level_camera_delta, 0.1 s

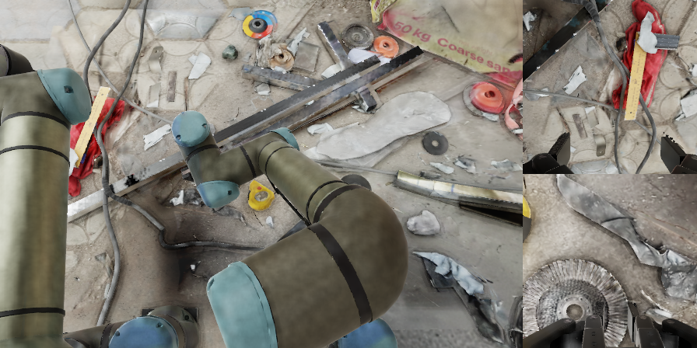R -130 965 327, 1 100 0, -96 1 -27, 25. L -415 646 410, 7 94 34, -98 0 19, 88. Camera 974, 1 94 33, 100 -1 0

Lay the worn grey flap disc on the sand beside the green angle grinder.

R501499498499500501475 L500500500500500500499
